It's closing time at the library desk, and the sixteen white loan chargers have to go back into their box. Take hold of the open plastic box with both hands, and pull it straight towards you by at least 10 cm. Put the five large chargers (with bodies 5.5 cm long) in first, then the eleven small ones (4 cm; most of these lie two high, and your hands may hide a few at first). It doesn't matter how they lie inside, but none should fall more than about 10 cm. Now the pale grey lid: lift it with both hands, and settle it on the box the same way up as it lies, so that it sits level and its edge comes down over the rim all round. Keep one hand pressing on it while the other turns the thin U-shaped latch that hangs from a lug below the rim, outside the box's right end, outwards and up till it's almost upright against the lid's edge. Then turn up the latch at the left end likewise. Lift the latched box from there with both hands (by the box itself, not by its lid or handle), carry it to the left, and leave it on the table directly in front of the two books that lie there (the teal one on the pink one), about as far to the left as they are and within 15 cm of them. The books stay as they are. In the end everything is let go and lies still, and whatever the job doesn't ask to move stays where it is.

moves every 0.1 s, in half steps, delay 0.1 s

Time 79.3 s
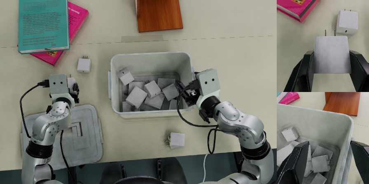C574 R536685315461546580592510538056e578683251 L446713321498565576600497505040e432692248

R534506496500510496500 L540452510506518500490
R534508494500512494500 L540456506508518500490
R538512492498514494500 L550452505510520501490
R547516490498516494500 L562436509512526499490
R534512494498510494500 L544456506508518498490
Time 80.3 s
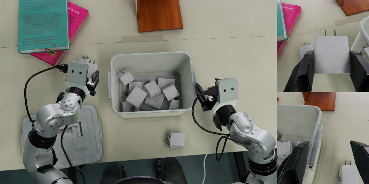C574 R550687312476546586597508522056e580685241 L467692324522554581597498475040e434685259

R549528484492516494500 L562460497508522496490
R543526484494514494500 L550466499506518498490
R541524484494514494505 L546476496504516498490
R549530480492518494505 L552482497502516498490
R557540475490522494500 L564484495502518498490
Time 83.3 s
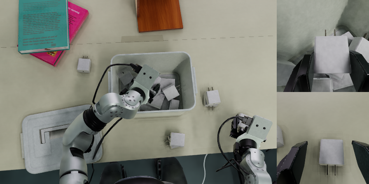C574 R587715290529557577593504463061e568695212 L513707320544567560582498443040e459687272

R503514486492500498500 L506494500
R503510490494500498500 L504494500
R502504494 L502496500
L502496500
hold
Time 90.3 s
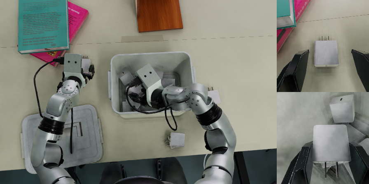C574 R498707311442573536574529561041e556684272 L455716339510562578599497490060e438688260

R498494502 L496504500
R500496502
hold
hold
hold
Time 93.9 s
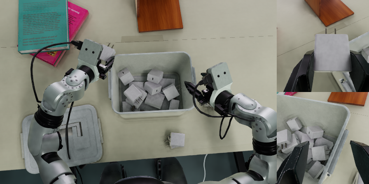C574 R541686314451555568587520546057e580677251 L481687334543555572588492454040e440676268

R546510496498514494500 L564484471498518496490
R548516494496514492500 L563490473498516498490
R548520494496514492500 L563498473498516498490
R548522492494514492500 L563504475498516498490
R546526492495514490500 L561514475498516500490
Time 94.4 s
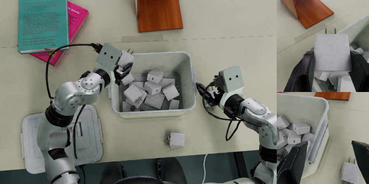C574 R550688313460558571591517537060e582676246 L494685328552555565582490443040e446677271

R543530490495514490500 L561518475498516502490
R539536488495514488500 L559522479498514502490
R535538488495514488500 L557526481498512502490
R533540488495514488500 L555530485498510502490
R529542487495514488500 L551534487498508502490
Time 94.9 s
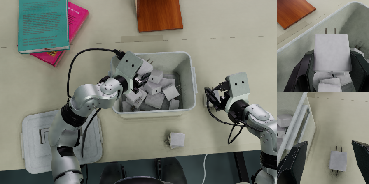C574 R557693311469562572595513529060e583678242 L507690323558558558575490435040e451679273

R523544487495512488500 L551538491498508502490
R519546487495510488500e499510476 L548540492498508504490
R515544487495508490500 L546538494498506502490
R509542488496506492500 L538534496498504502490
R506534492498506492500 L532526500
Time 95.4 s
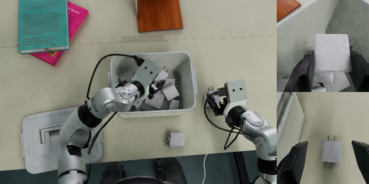C574 R561702309479566572597507522060e583681238 L518698320560560553571491430040e458682274

R506526492496504494500 L520518501
R506524492496502494500 L516514501
R506524492496502496500 L516512501
R504524492496502496500 L518512499
R504522492 L516512499500502500490
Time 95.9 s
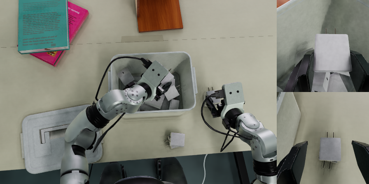C574 R561706308483566573598504519060e582683236 L523702320560560553570492429040e461684274

R505522490496502496500 L514512501
R505524490496502496500 L514512501
R505522490 L516510501
R506518492 L512506499
R504514492 L506502498
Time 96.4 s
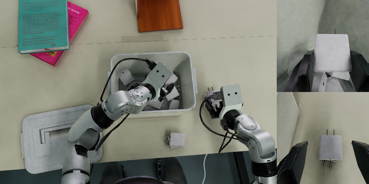C574 R561708308484566573598503519060e581684235 L526705320560561552570493429040e463684274

R504512492
R504510492
R504510492
R504510492
R502508494
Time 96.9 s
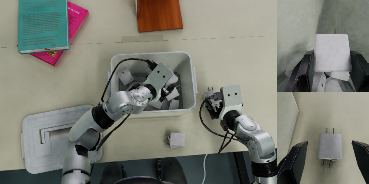C574 R561709308484566573598503519060e581684235 L527705320560561552570493429040e464685274

R502504498
hold
hold
hold
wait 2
R500522508500504500500 L500500500498500500516
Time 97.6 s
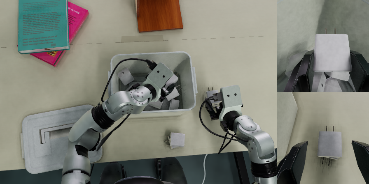C574 R562710307484567572598503519060e581685235 L526705320560561552570492429040e463685274

R499544518 L500500500498500500516
R499556520500504500495 L482486499500500500512
R499558518500502500495 L462470500
R497536512500500500469 L446454489502504498500
R496516508502500500471 L441448483502506496500
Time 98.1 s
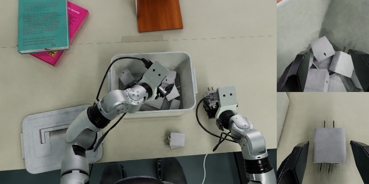C574 R562720310486568572599503516050e579688235 L522702320560560552570492429055e460684273

R496502504502500500484 L451450477502508494500
R496500502502500500489 L451458473502508494500
R496500500500500500489 L452462468502508494500
R496486502500498500489 L448462463504510494500
R496472504 L450464463504510494500
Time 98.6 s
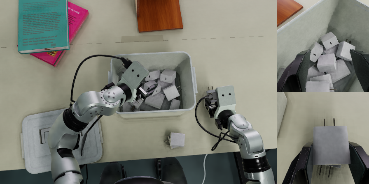C574 R562721310487568573599502516040e579688236 L510692316564556552567491427055e449682271

R496458506502496502490 L454466460504510492500
R495446510504496504490 L452468460504510492500
R495442512504494504490 L452472458506510494500
R493438514504494506490 L450474459506508494500
R487434515506492506490 L450476459506508494500
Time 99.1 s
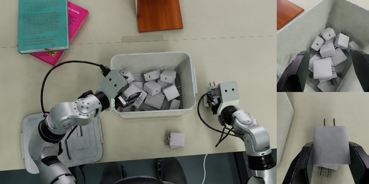C574 R561712312484567573598503519040e580685239 L498685308570551551563491423055e438681264

R485432515506490508490 L450478459504506494500
R481430517506488508490 L448482459504506496505e451488439
R479428517507486510490 L444486459504504498505e453486434
R465434512505484512490 L446486463506502498505
R457440510505482512490 L444486467506500498500
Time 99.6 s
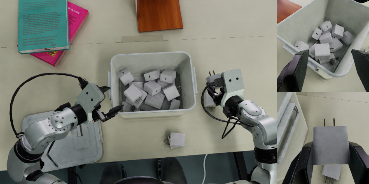C574 R557697316475562574596506528040e582679245 L486682299573548549559492420060e427680252

R450448507503482510490 L439490471506496500500
R452458504502482508490 L435490475506494500500
R458468502502486506490 L433496475504492502500
R462480498500488506490 L429496478504488504500
R462486496500488506490 L429502478502486506506
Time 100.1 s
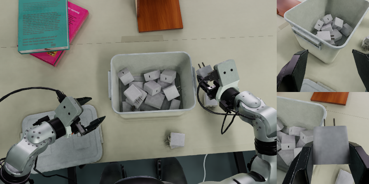C574 R548687318462558573591510539040e581676251 L475682292573546550560492420062e423681239

R460488496498488506490 L429506478500484508506
R460490496498488504490 L429510480498484508506
R458492496498488504490 L429512478496482508500
R460498494496488502490 L429514478494482506500
R458502494496488502490e495492514 L429514478496482506500
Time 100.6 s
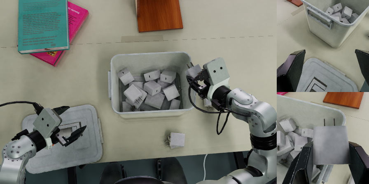C574 R540685318455557569588513547040e579675255 L461684286566550556568493427070e422682226

R460504494496488502490e493492514 L429518478494482504500
R460504494496490502490 L427518478492480504500
R458502494496490502490 L429518478492478502506
R458506492494488500490 L429520476490478501506
R460512490492488498490 L431524474490480501506
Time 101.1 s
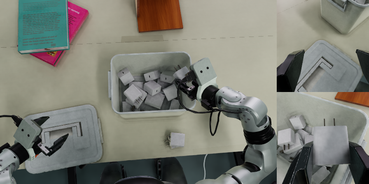C574 R532687316450560563584514553040e577675258 L447688281558554561576491436072e424683216

R462514492492490498490 L431528472490480501500
R464518492492490498490 L433530473490480499500
R464516492492490498490 L435532471488480497500
R466518492492490498490 L437536471488482497500
R468518492492492498490 L439540469488482497500
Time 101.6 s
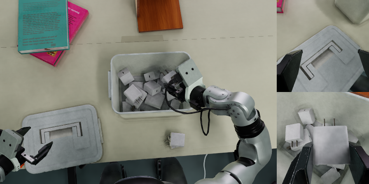C574 R523692314447565554579515559040e574676263 L433694275549557566585486449078e427683208

R468520492494492498490 L441544469488484497500
R468520492494492496490 L446550467488484495500
R468520494494492496490 L452556468488486495500
R470520496494494496490 L456562468488486495500
R474520497496496496490e489500511 L465562472488490497500e507494486
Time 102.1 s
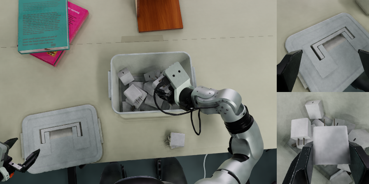C574 R516697312446570547576516563040e570677266 L421703270543558569590481460078e430684204

R476514497e492498508 L473558477490492497500e505494488
R478508499500498500490 L481548481492494498500
R482498499 L489530487496496498500
R482496499 L493528488494498500500
R486496501 L493528490494498500500
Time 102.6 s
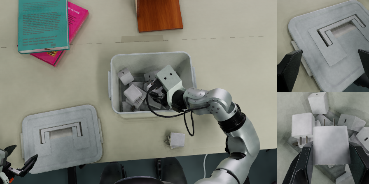C574 R513702311447573544575516564040e568678267 L417712267542559569591478464078e431685203

R486496501502498502490 L493528490494498500500
R486498501 L493526490494498500500
R488498501 L495524490494498502500
R488496501 L495524490494498500500e498490496
R488496501 L495524490494498500500e498490496
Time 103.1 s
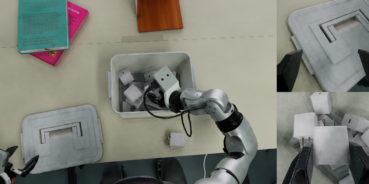C574 R511703311447573543575516564040e567679267 L417716266541560569591478465078e432686203

R490496501 L496518492
R492494502 L498512492
R494494502 L498508492
R494492500 L498506492
R494492502 L498504492
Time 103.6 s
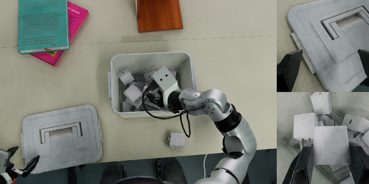C574 R511704311447573544575516564040e567680268 L416718266541560569591478465078e432686203

R494492502 L498504492
R494492502 L498504494
R496494502 L498502496
R498494502 L498502496
R498496500
hold
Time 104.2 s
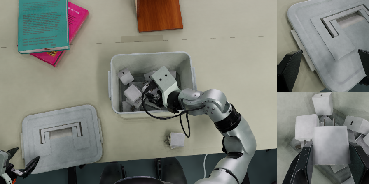C574 R510703311447572544575516565040e567680268 L416719265541561568591477466078e431685203

hold
hold
R500500500498500498518
R500500500498500498518
R520488501500500500513
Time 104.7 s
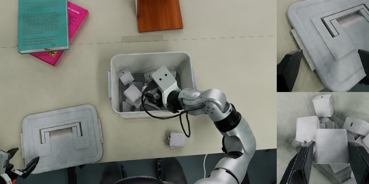C574 R510702311446572544575516565049e567679267 L416719265541561568591477466078e431685203

R540476502502502502500
R562450509512510509500
R568436509517514513500
R570434510521516515500
R567432513525518517500
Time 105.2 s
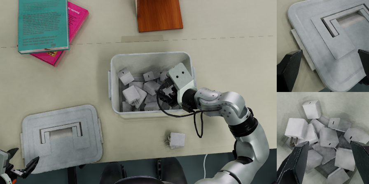C574 R521695312447567552578516561056e573676263 L416719265541561568591477466078e431685203

R565446515525520513500
R563456515523522511500
R565466513520520507506e516512461
R569474514518520503506e512514465
R573484512514522501507
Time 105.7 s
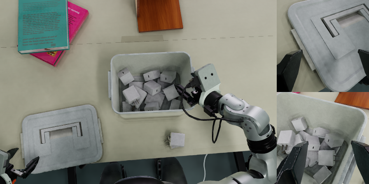C574 R534686314449553568585515551060e580676252 L416719265541561568591477466078e431685203

R574494508510522497505
R572502504506522496506
R570510504504522494500
R568520499502522492506
R564526497500520492500
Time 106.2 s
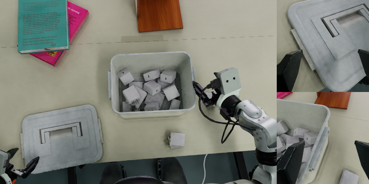C574 R549687315461551577592512538069e582678244 L416719265541561568591477466078e431685203

R560536493496520492506
R555542491495520490500
R547552486493518490506
R541556486493518490500
R531560484493518490500
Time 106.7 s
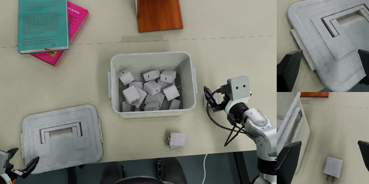C574 R560696312475555579597509524078e582682237 L416719265541561568591477466078e431685203

R525562483493516490500
R515544487494510492500
R511542489494508492500
R507542488496506492500
R505548486494506492500
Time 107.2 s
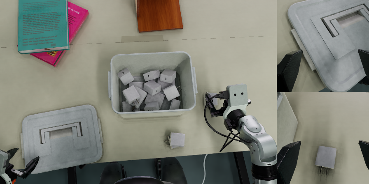C574 R563706310484559579599506515079e580686233 L416719265541561568591477466078e431685203

R505532490496504494500
R502526492496502494500
R502526492496502496500
R502528492
R502526492
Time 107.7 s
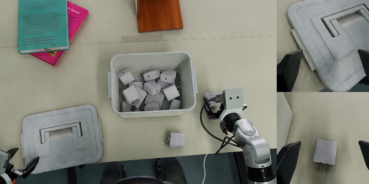C574 R563711309487560579599504513079e579688231 L416719265541561568591477466078e431685203

R502526492496502496500
R505528490496502496500
R505528490496504496500
R506522492
R504514494
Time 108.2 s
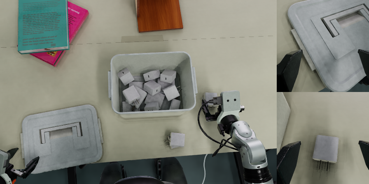C574 R563715308489560579599503512079e578690230 L416719265541561568591477466078e431685203

R504512494
R504512492
R504510494
R506510494
R504508494
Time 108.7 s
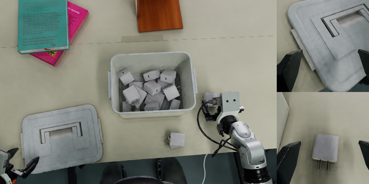C574 R563716308490560579599503511079e578690229 L416719265541561568591477466078e431685203

R504506496
hold
hold
hold
R492516508498506500485
R485534515494514502485
